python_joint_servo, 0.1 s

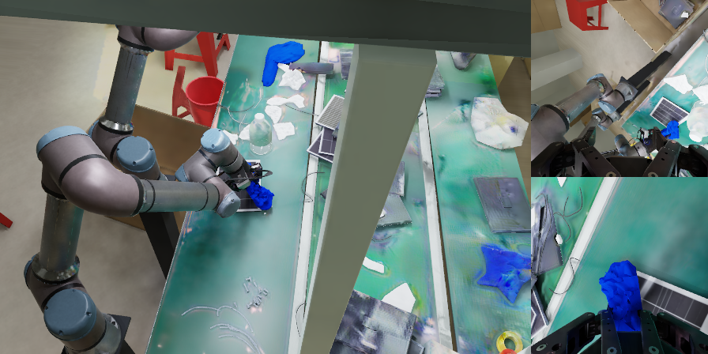R joints 138 -63 106 -154 -97 -73, 377 292 81, 32 19 -93, -80 -46 -37, 33. L joints 149 -56 43 -20 -101 123, 164 701 398, -26 -81 -53, 73 19 -65, 87. Camera 543 -616 1320, -8 61 -79, 99 13 0
right.servo_j([2.401, -1.100, 1.848, -2.684, -1.688, -1.276])
right.gripper.move(0.033)
left.servo_j([2.601, -0.980, 0.749, -0.349, -1.761, 2.152])
left.gripper.move(0.087)

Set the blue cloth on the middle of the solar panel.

right.servo_j([2.406, -1.096, 1.849, -2.687, -1.692, -1.269])
right.gripper.move(0.000)
